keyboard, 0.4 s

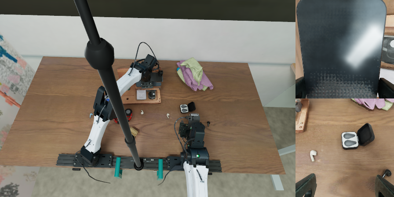R 231 854 338, 6 56 83, 100 -2 -6, 63. L 18 871 628, 18 90 40, 5 40 -92, 75. Camera 1001, 1 87 49, 100 -1 0

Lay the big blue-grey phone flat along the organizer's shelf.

L> f2 x41
